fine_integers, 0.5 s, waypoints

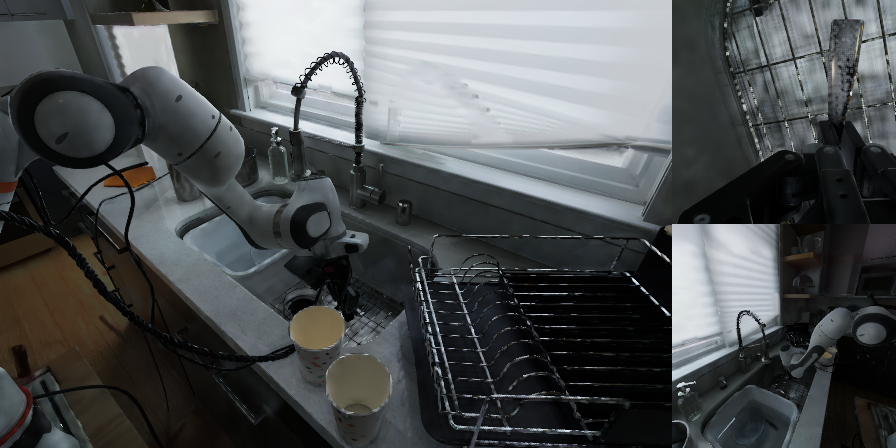R 596 -195 -105, -6 -33 -94, 31 89 -33, 8. Camera 126 -572 537, 64 55 -53, 64 -77 -3
59562,-19530,-10529,-5000,-30478,5286,850

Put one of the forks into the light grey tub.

58005,-407,1891,-5466,-32073,3077,10
